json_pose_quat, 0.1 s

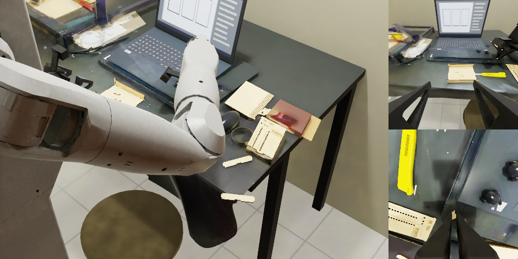R 649 6 27, -4 12 -99, 94 33 0, 9. L 438 262 130, 92 3 -40, 3 -100 -1, 89. Camera -237 -768 1025, 55 48 -68, 65 -76 -1
{"right": {"position": [0.649, 0.006, 0.027], "rotation": [0.052, -0.579, -0.813, -0.036], "gripper": 0.009}, "left": {"position": [0.438, 0.262, 0.130], "rotation": [0.013, -0.835, -0.010, -0.549], "gripper": 0.089}}

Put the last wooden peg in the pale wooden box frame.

{"right": {"position": [0.649, 0.005, 0.036], "rotation": [0.054, -0.582, -0.811, -0.033], "gripper": 0.003}, "left": {"position": [0.437, 0.262, 0.130]}}
